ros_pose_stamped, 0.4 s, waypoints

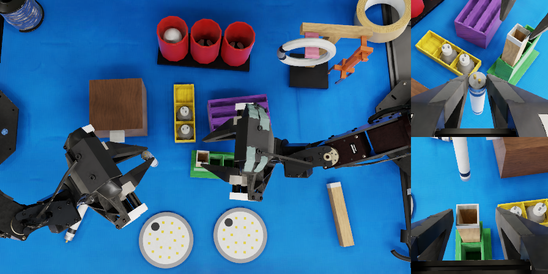R -63 -7 143, 8 82 -56, 100 -9 0, 37. L -72 94 171, 47 -67 -57, -82 -57 0, 14. Camera -145 21 757, 17 -4 -98, -1 -100 4
right_pose: {position: {x: -0.0632, y: -0.0069, z: 0.1425}, orientation: {x: -0.652, y: -0.597, z: -0.346, w: 0.314}}
right_gripper: {position: 0.0370}
left_pose: {position: {x: -0.0723, y: 0.0942, z: 0.1714}, orientation: {x: 0.785, y: -0.410, z: 0.411, w: 0.215}}
left_gripper: {position: 0.0141}

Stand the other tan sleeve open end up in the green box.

right_pose: {position: {x: -0.0339, y: -0.0482, z: 0.1821}, orientation: {x: -0.755, y: -0.524, z: -0.295, w: 0.262}}
right_gripper: {position: 0.0376}
left_pose: {position: {x: -0.0723, y: 0.0941, z: 0.1716}, orientation: {x: 0.785, y: -0.410, z: 0.411, w: 0.215}}
left_gripper: {position: 0.0000}
